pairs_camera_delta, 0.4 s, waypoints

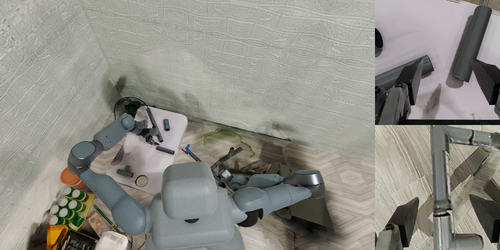R 237 374 1476, -16 16 97, 71 -66 23, 61. L -190 104 1439, 54 40 74, 3 87 -49, 57. Camera 1359, -2 -50 -86

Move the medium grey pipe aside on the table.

R: position x=+0 y=+0 z=+0 rotation rx=+0.0 ry=-0.1 rz=+0.0 grip=+1 | L: position x=+2 y=+26 z=-21 rotation rx=+0.2 ry=+9.4 rz=+18.3 grip=+1
